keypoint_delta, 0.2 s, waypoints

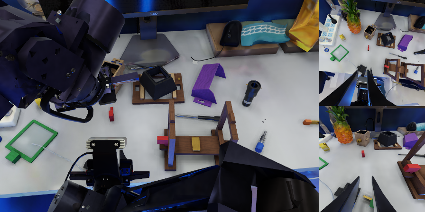R -108 548 273, -2 39 92, 100 3 1, 27. L -124 344 292, -12 82 56, 97 -1 22, 21. Camera 607, 0 80 61, 100 0 0

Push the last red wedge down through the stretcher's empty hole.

R490508533492489503501493504 L500500500499500500499499500
